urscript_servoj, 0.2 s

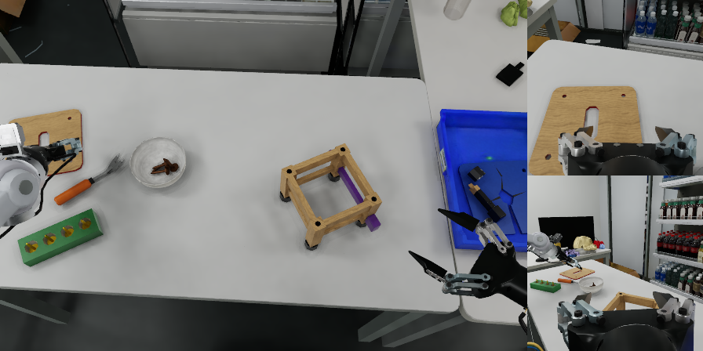R joints -9 -12 -52 119 74 17 -31, 409 -220 265, 57 80 -19, 82 -58 0, 88. L joints 2 -20 49 -83 -103 22 -31, 639 516 61, 68 18 -71, 26 -97 1, 88. Camera 167 14 896, 45 3 -89, 7 -100 0
servoj([-0.1523, -0.2079, -0.9041, 2.0694, 1.2875, 0.2980, -0.5438]) # right
rq_move(4) # right
servoj([0.0362, -0.3477, 0.8608, -1.4565, -1.7993, 0.3808, -0.5428]) # left
rq_move(4) # left

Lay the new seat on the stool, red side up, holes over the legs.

servoj([0.0448, -0.3780, 0.8669, -1.4019, -1.7856, 0.3692, -0.5156]) # left
rq_move(1) # left
